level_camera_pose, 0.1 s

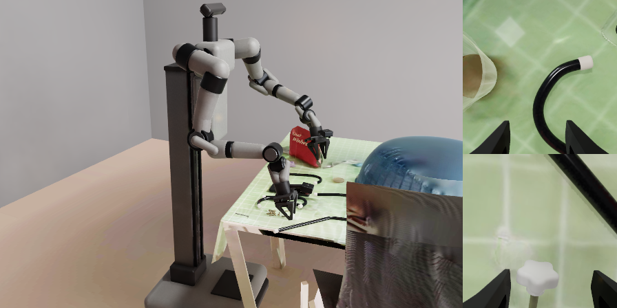R 221 788 1508, 31 95 -12, -32 -1 -95, 49. L 397 705 1892, 16 87 -46, -95 1 -31, 34. Base. Camera 813, 0 34 94, 100 0 0
R555697627531595488468499405049 L599676723516587454405501469034 B500500500

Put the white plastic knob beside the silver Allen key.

R555699627530595489468499405051 L599676723516587454405501469036
